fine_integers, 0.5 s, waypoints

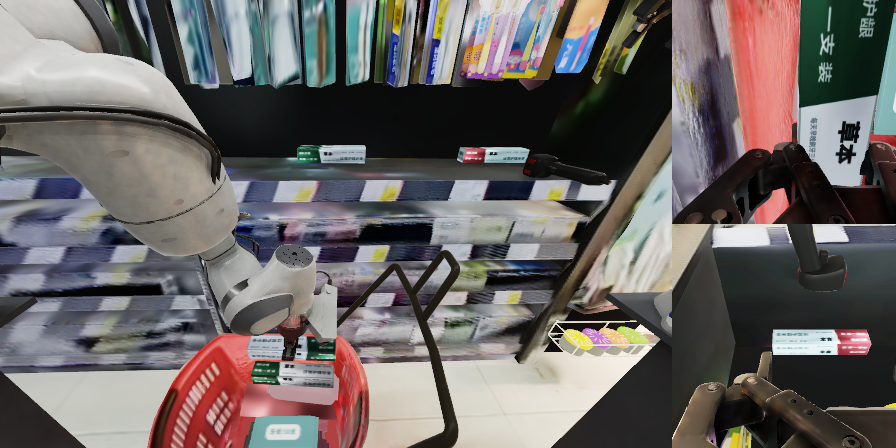R 348 -630 291, 46 1 -89, 0 100 0, 87. L 186 100 -394, 13 11 -98, -99 4 -13, 36. Camera -217 -4 198, 88 -2 -47, -2 -100 1
34843,-63048,29148,-50,26612,66,8703,18570,9988,-39421,-20617,21353,-217,3592

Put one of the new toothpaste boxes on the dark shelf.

34844,-63049,29151,-50,26611,66,8703,20217,9138,-24333,-14216,25494,-372,0
